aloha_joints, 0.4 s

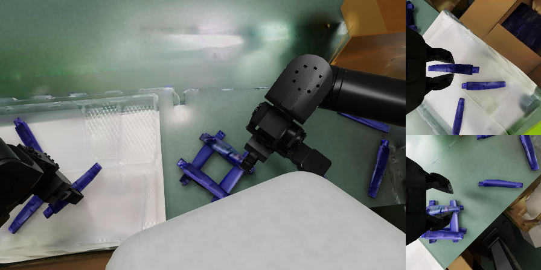R joints -68 -41 87 -102 49 -68 63, 320 -140 71, 0 0 -100, -68 73 0, 56. L joints 75 111 50 -120 -94 -62 -9, 293 330 70, 0 0 -100, 77 64 0, 31. Camera 144 21 869, 30 -4 -95, -13 -99 0
[1.314, 1.933, 0.881, -2.097, -1.637, -1.075, -0.155, 0.33, -1.184, -0.710, 1.521, -1.779, 0.864, -1.190, 1.103, 0.61]

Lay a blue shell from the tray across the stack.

[1.371, 2.124, 0.946, -2.044, -1.339, -1.029, -0.388, 0.00, -1.149, -0.836, 1.493, -1.875, 0.916, -1.197, 1.058, 0.61]
